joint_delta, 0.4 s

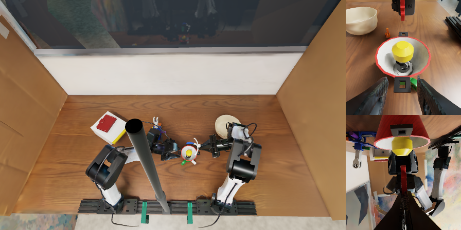R joints -17 106 66 -91 -65 45, 260 -170 179, 0 95 -32, -100 0 0, 6. L joints -31 102 43 16 52 37, 262 -59 104, -2 -90 -43, -100 2 0, 36. Camera -91 -44 1017, 55 2 -83, 1 -100 -1

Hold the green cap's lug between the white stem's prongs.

R500500500500500500494 L500501500503499499464
